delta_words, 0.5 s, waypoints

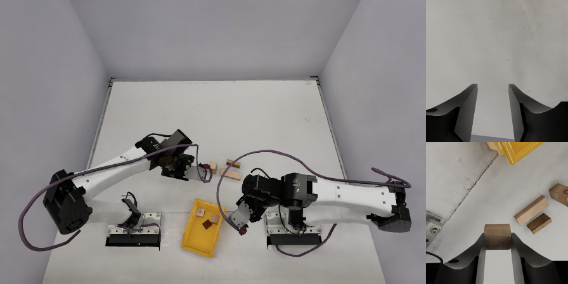R 122 818 224, -44 90 2, -64 -33 69, 29. L -153 842 352, 21 96 16, -23 21 -95, 40. Camera 964, -1 88 48, 100 1 0

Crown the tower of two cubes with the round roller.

R right 47 down 7 away 33 tipnear 5 cw 17 tipleft 3 close 13 L left 16 up 13 near 57 tipaway 2 cw 2 tipright 3 close 1
